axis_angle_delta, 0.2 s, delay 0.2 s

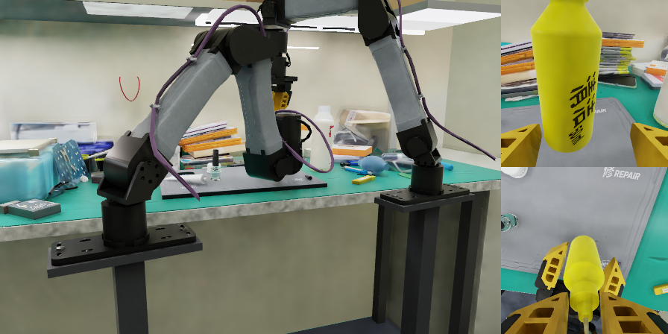R 320 -110 184, 4 4 -100, 1 -100 -4, 20. L 308 -112 87, 94 -33 2, -33 -94 0, 65. Camera -582 382 238, 89 -42 -19, -43 -90 -1

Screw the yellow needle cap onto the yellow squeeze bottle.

right position: -0.1 -0.4 -1.4; rotation: -0.60 0.70 0.38 3.2; gripper: 0.9
left position: 0.0 0.0 0.0; rotation: 0.46 -0.19 -0.87 0.2; gripper: 6.5
